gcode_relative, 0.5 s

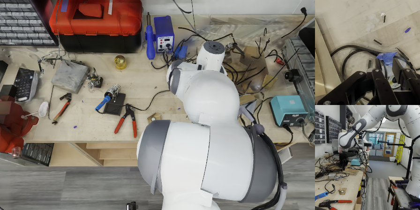R 617 -154 93, 1 1 -100, 43 90 1, 24. Camera 151 28 936, 45 0 -89, 0 -100 0

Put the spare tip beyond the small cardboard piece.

G91 G1 X13.4 Y-26.5 Z-27.7 A0.2 B-0.2 C-3.4 S23.4
